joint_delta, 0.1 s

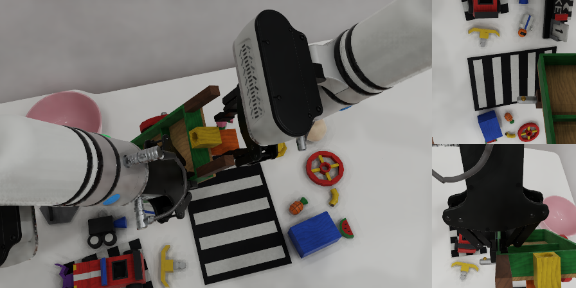R joints 65 78 -108 -106 79 84 -14, 355 -13 339, 26 45 -86, 96 -5 26, 42. L joints -58 -67 112 115 -87 -77 -161, 313 51 327, 21 -44 -88, 97 -5 26, 4. Camera 111 68 804, 45 -11 -89, -25 -97 0

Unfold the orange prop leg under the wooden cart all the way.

R502485515495522513499501 L502500499501502502500496
